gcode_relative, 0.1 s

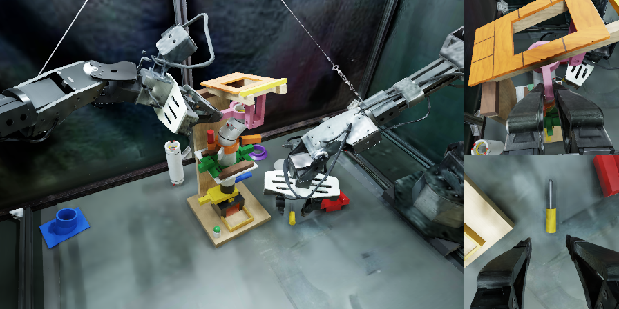R 123 -130 50, 14 -5 -99, -51 -86 -3, 38. L 219 12 299, 0 -88 -48, -100 -1 1, 8. Camera -225 189 633, 67 -32 -67, -42 -91 1

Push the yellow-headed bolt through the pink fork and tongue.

T1 G91 G1 X0.2 Y-0.1 Z-4.6 A-0.2 B0.1 C0.1 S39.0
T2 G91 G1 X0.0 Y0.0 Z0.0 A0.0 B0.0 C0.0 S0.0
